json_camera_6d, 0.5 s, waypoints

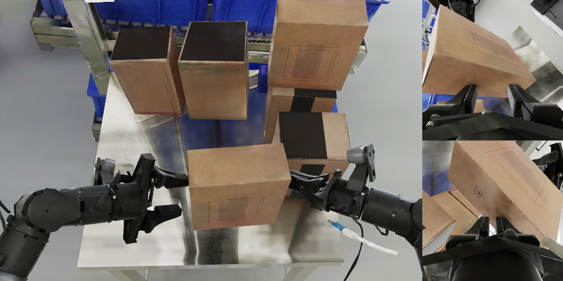R 140 68 674, -85 -26 46, -50 7 -87, 9. L -59 96 660, 80 1 60, -26 91 33, 45. Camera 881, -3 -50 -87
{"right": {"position": [0.140, 0.068, 0.674], "rotation": [-0.192, 0.963, 0.188, -0.495, 0.070, -0.866], "gripper": 0.009}, "left": {"position": [-0.059, 0.096, 0.660], "rotation": [0.545, 0.415, -0.728, -0.255, 0.910, 0.327], "gripper": 0.045}}

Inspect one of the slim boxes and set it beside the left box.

{"right": {"position": [0.106, -0.040, 0.603], "rotation": [-0.322, 0.944, 0.071, -0.303, -0.032, -0.952], "gripper": 0.010}, "left": {"position": [-0.066, 0.011, 0.592], "rotation": [0.520, 0.319, -0.792, -0.015, 0.931, 0.365], "gripper": 0.045}}
